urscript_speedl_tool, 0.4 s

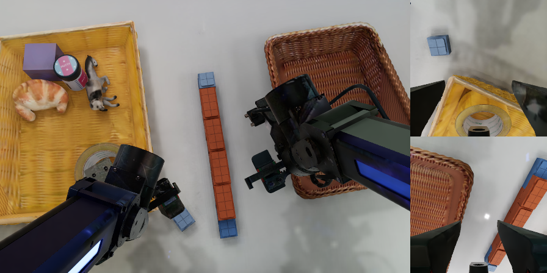R 135 671 133, -4 100 9, -90 0 -44, 47. L -113 704 40, -2 100 2, -84 -1 -54, 83. Camera 802, 0 97 26, 100 0 0

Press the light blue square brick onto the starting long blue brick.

speedl(in_tool([-0.004, 0.139, -0.001, -0.01, 0.06, -0.15]), a=5) # right
rq_move(112) # right
speedl(in_tool([-0.054, 0.122, -0.020, 0.01, -0.08, 0.21]), a=5) # left
rq_move(1) # left
